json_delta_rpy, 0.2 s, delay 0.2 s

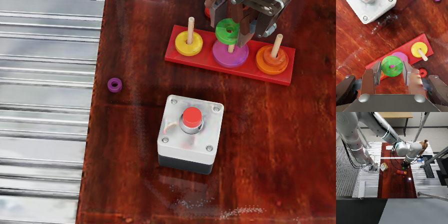R 544 -67 125, -4 -5 -100, 76 -65 0, 34. Camera 597 267 552, 3 -45 -89, -100 -7 0

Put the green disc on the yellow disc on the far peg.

{"arm": {"position": {"x": 9.4, "y": -11.5, "z": -13.2}, "grip": 0.00}}
